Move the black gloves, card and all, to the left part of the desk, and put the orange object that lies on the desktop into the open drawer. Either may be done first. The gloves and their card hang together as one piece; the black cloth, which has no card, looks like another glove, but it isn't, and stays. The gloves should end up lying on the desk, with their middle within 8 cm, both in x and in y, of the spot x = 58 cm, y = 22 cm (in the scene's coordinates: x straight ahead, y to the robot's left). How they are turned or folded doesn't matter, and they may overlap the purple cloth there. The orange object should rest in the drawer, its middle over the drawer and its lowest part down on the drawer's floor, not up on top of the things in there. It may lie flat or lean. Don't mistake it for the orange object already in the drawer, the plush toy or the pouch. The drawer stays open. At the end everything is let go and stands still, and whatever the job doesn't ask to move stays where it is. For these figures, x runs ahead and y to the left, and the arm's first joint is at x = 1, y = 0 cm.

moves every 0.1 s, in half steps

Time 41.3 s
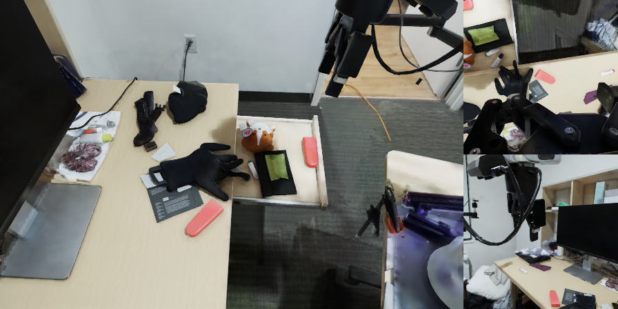C551 R538593360478595478490476403088e643503300

R479524494503522497478
R460548488504546495478
R443570483505564491481
R435582480505572489492
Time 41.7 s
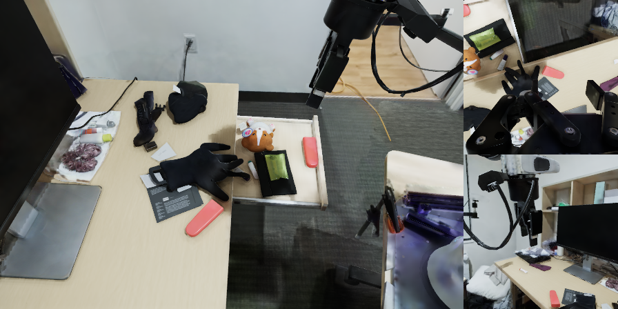C551 R532598358476596485470478407066e640502299

R436588483503578489500
R437588487503580489500
R436588489502580488500
R436586491500580487500
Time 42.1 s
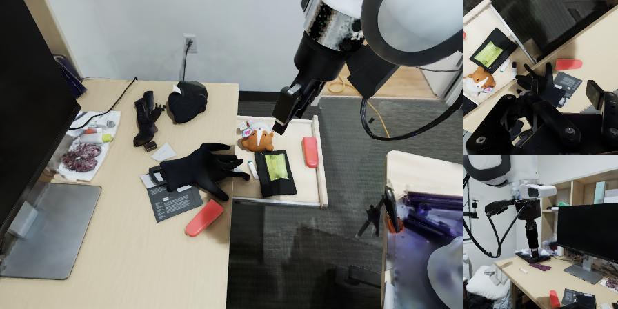C551 R522611354478597496435482426066e628498299

R433586492500580487500
R431588494498582487500
R429588493498582487500
R426586496497580489500
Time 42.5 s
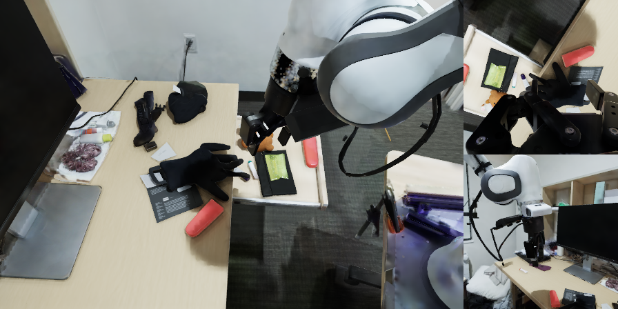C551 R513623350483599503410486458066e611496301

R423586499495580488500
R422586501495580488500
R420588501495580488500
R418590500495580488500
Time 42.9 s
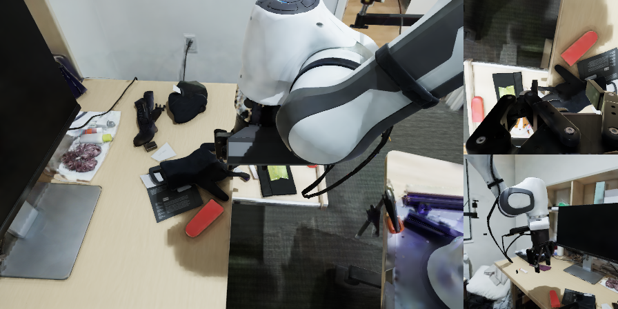C551 R505633347490599506401490492066e596497306

R419594498493578489500
R420596496492578491500
R420598495492578493500
R421598493492578493500
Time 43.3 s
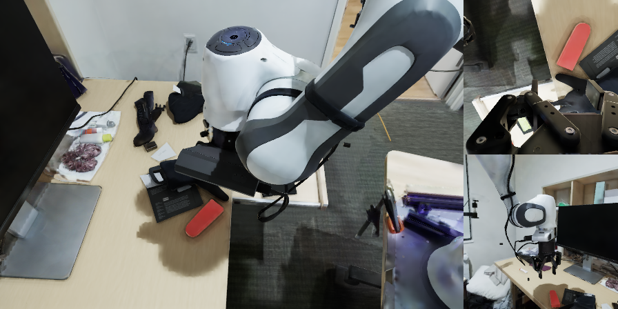C551 R494648345497600503407496537066e577504313

R423600491492570493500
R423604493493564496500
R428598495494544498500
R437592495498526499500
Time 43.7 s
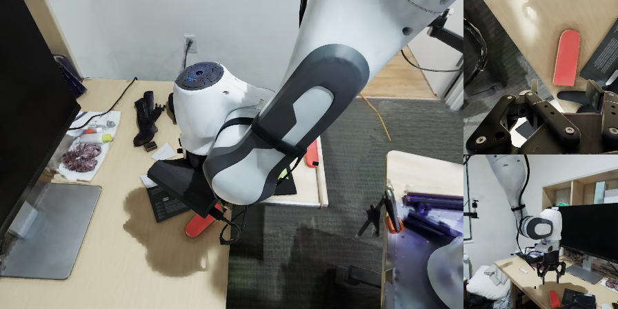C551 R486660342500600500420500560066e565512317

R454564501498514499500
R468536503500508500500
R477514506
R483500507
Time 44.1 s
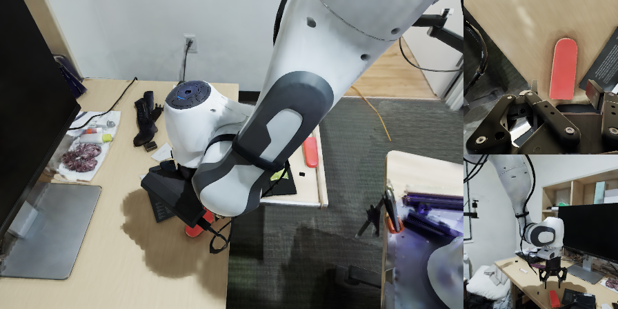C551 R482668342500600500423500563066e557518318

R488496505
R491498503
R494500500
hold
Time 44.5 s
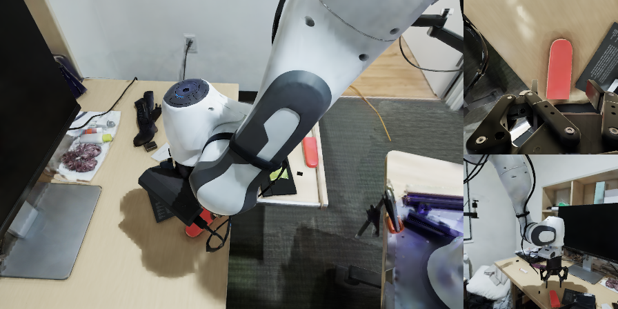C551 R481668342499600500424499565066e557518318

hold
hold
hold
hold
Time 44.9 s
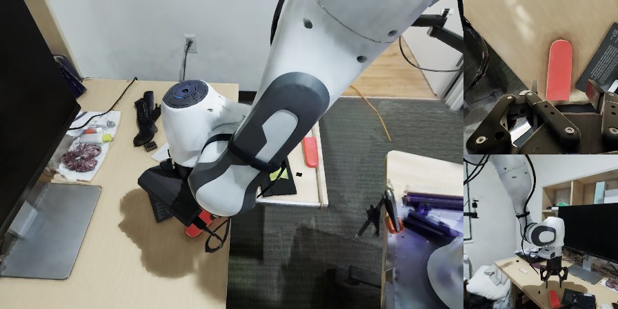C551 R481668342500600500424500565066e557519318

hold
R496526501
R489552501500502500500
R489572501
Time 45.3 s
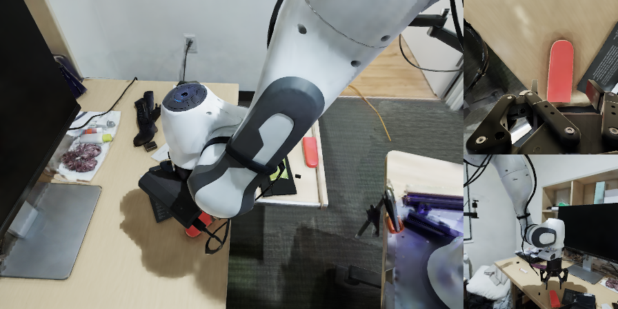C551 R481671342500600500424500565066e555520318

R487584502
R489576503
R489562503
R489538503
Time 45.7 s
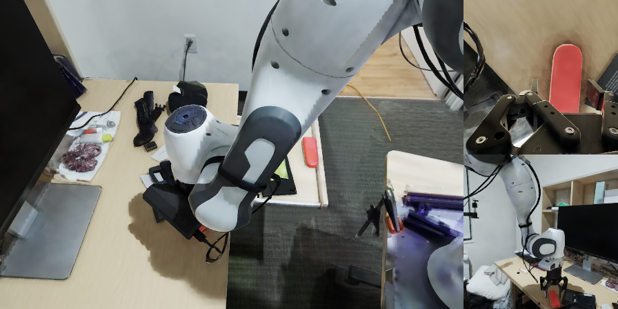C551 R480681342501600500425501566066e549527320

R489516503
R491502503
R491496501
R494496500
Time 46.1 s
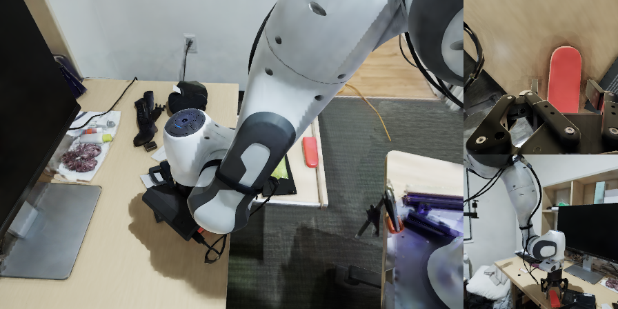C551 R479684343501600500425501566066e548529320

R496498501
hold
hold
hold
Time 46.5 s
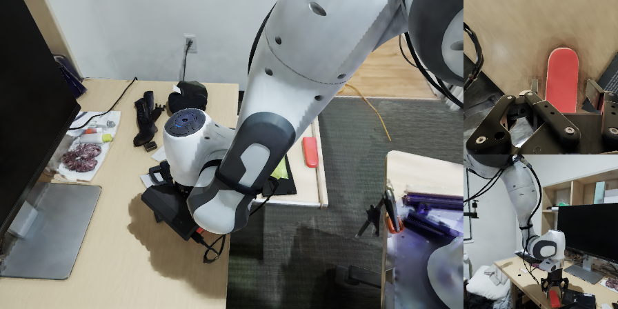C551 R479684343500600500425500566066e548529320

hold
hold
R504500499
R504500499
R504500499
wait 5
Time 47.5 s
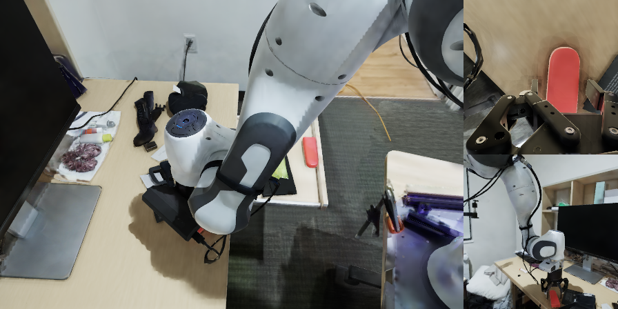C551 R479684343500600500425500566066e548529320

R500498500500500500460
R500498500500500500460
R500498500500500500460
R500498500500500500460
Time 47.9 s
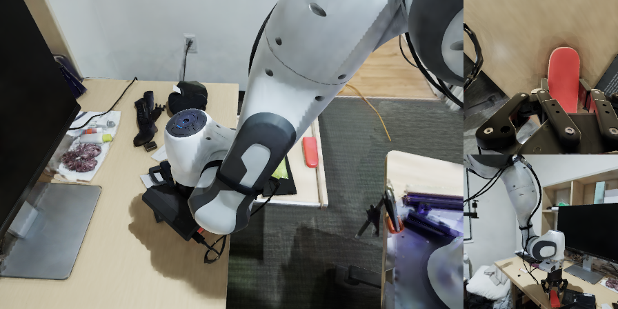C551 R479684343500600500425500566041e548529320

R500498500500500500460
R501498498500500500461
R501498498500500500461
R500498500500500500461
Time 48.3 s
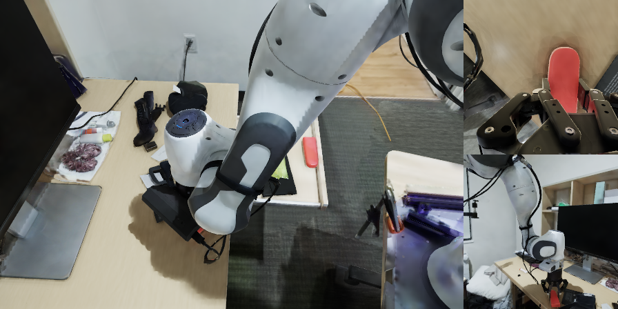C551 R479684343500600500425500566039e548529320

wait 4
R502472501
R502444501
R511406512
R525376520
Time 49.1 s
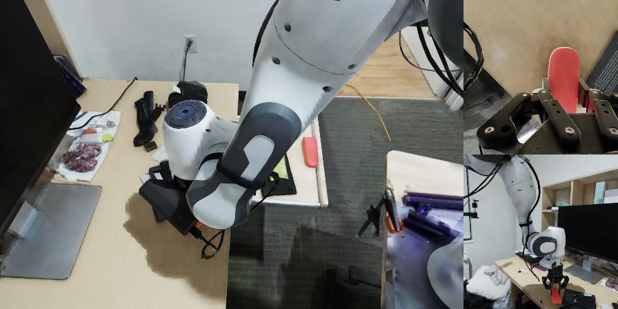C551 R478677344498600501425498566039e551525319

R553366552497490495490
R579370578497480495490
R603404609497472495490
R618440628497470495490
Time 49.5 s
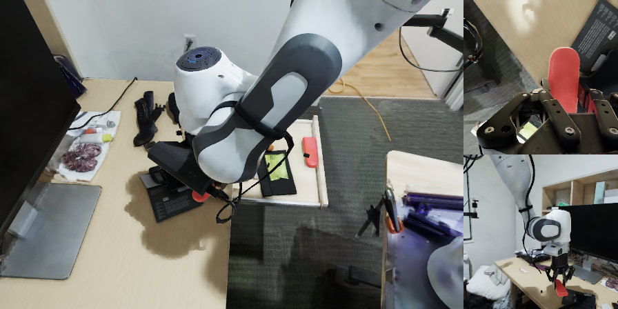C551 R486659357498600501419498559039e563514320

R624472636497468495490
R622492635497466495490
R616500634497466497490
R610500634497466497490
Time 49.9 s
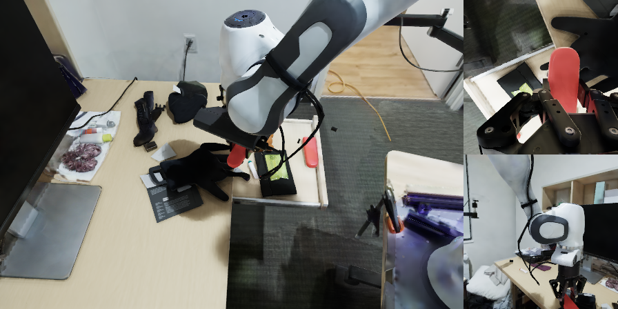C551 R505657379500600501411499545039e571511326

R605500635496466499490
R603498636498466499490
R600500639498466499490
R597500642498466499490
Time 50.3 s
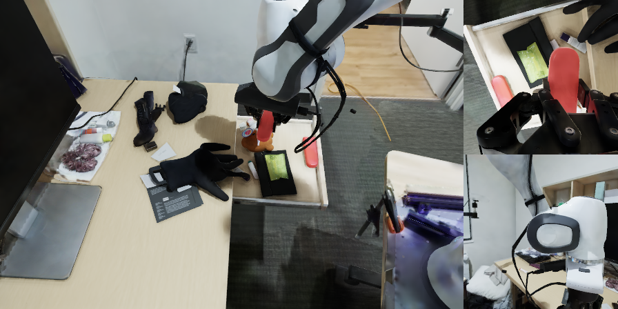C551 R522656400499600502405499530039e576511333

R594508646496464499490
R593518647497464497490
R586550643495468496490
R580578637495474496490
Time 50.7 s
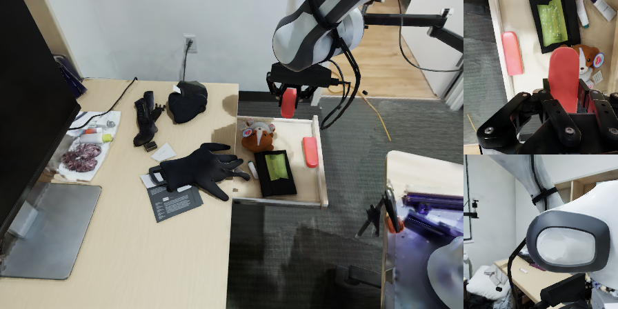C551 R538657420499600502401499514039e580514342

R557612609494482498490
R537636584494488498490
R512634556496494499490
R494624540
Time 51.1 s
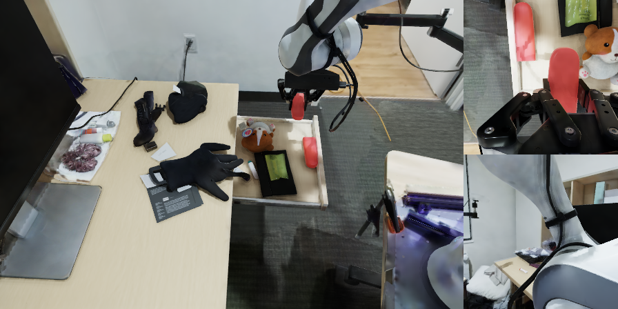C551 R547672430501600500400501509039e578524353

R486586527
R484550524
R485524521
R488510519
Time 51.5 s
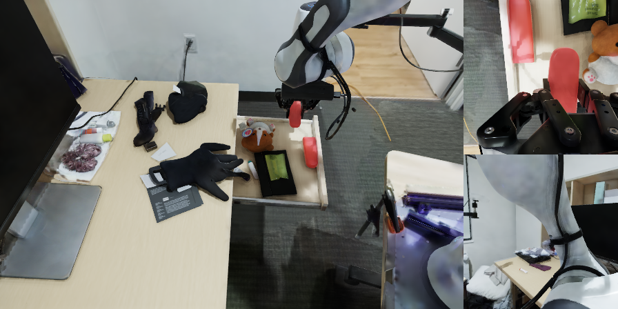C551 R546680432502600500400502509039e576531357

R489508515
R490510512
R493512508
R498512506
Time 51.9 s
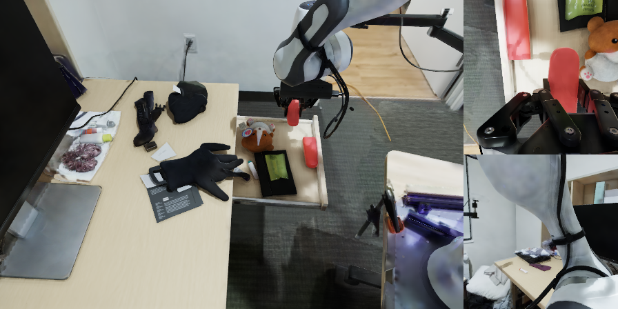C551 R545680433500600501400500508039e576531358

R501510504
R499506502
hold
R499496498
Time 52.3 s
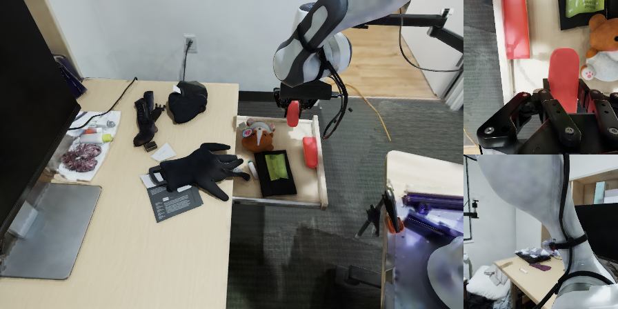C551 R545681434500600500400500508039e576533359

R499496496
R501496496
R503496497
R503496497
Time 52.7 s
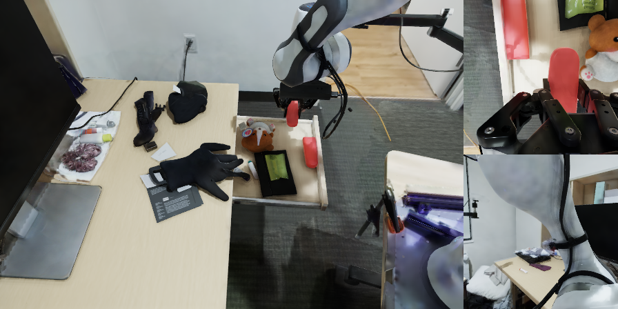C551 R545681434500600500400500508039e576533359

R503496497
R502496499
R502496499
R502496499
R502496499
R502496499
R502496499
R502496499
hold
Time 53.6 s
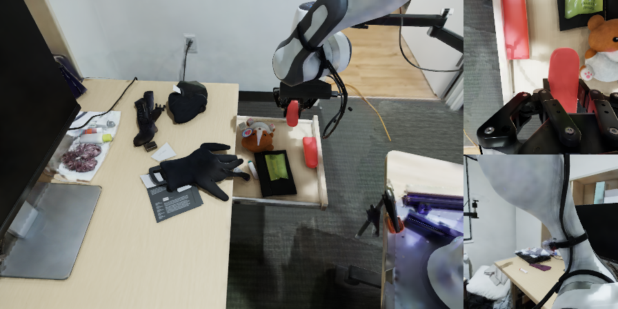C551 R545681434500600500400500508039e576532359

hold
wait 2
R501530496
R501558496
R499590498
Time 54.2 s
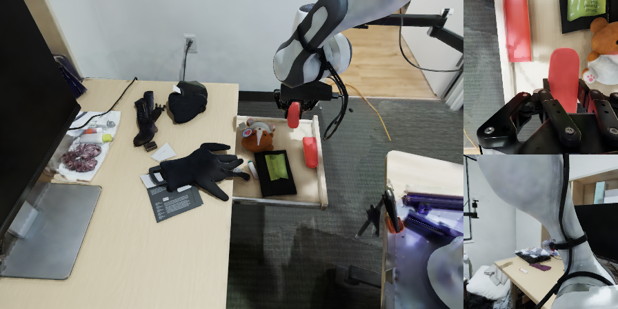C551 R546683432501600499400501508039e576534359

R497614503
R490620512
R485614516
R479596521505498506490
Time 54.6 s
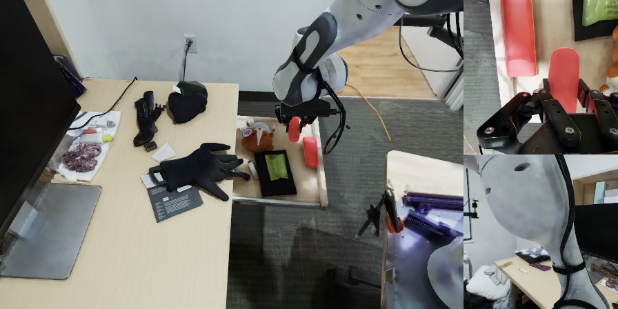C551 R548697430502600498400503508039e574542363

R477578522505498506490
R478552523505500506490
R479534521505500506490
R482522519505500506490
